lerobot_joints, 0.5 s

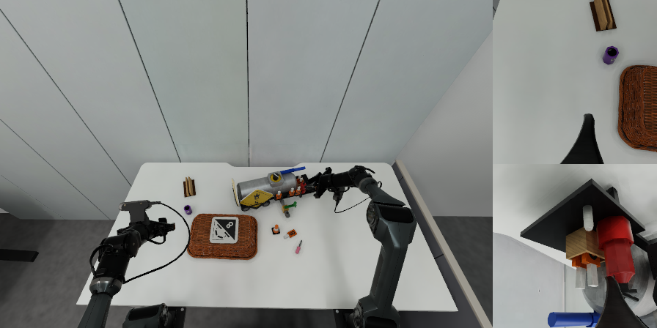R joints -8 128 -92 53 56 78, 502 -233 122, 33 61 -72, -87 50 2, 32. L joints 9 54 -37 -4 37 3, 257 342 255, 60 7 -79, 12 -99 0, 60. Camera -60 24 955, 63 2 -77, 1 -100 -2
{"right_j1.pos": -8.1, "right_j2.pos": 128.5, "right_j3.pos": -92.2, "right_j4.pos": 53.1, "right_j5.pos": 56.4, "right_j6.pos": 77.7, "right_grip.pos": 32, "left_j1.pos": 8.9, "left_j2.pos": 53.6, "left_j3.pos": -36.6, "left_j4.pos": -4.2, "left_j5.pos": 36.8, "left_j6.pos": 3.0, "left_grip.pos": 60}

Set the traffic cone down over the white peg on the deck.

{"right_j1.pos": -0.6, "right_j2.pos": 116.7, "right_j3.pos": -79.3, "right_j4.pos": 40.4, "right_j5.pos": 64.9, "right_j6.pos": 67.9, "right_grip.pos": 31, "left_j1.pos": 8.9, "left_j2.pos": 53.6, "left_j3.pos": -36.6, "left_j4.pos": -4.1, "left_j5.pos": 36.8, "left_j6.pos": 3.0, "left_grip.pos": 60}
